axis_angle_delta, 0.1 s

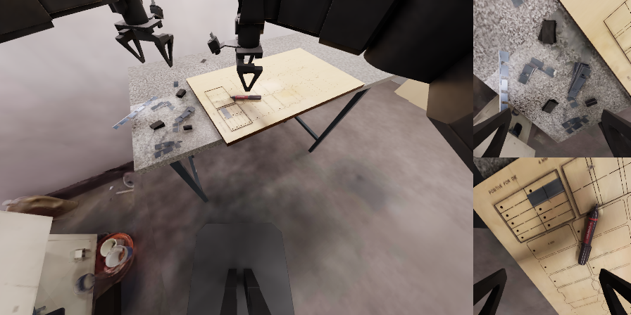R 659 -10 148, 0 -1 -100, 100 4 0, 99. L 711 282 177, 0 -1 -100, -26 -96 1, 99. Base. Camera 222 25 385, 51 -1 -86, -1 -100 0

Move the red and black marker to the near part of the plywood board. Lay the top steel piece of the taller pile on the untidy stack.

right position: 0.0 0.0 0.0; rotation: 0.17 0.81 0.56 0.2; gripper: 9.9
left rotation: 0.55 -0.69 0.48 0.2
base: 1.0 0.2 -0.1
